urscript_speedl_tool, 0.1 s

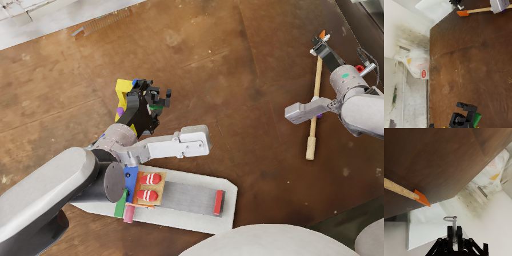R 301 849 451, -9 55 83, -76 -58 30, 6. L -80 741 274, 27 63 73, 23 69 -68, 56. Camera 979, 0 96 28, 100 0 0

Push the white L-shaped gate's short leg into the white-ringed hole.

speedl(in_tool([0.017, 0.119, 0.013, -0.43, -0.09, -0.35]), a=5) # right
rq_move(255) # right
speedl(in_tool([-0.003, -0.022, -0.004, 0.22, 0.11, -0.50]), a=5) # left
rq_move(48) # left
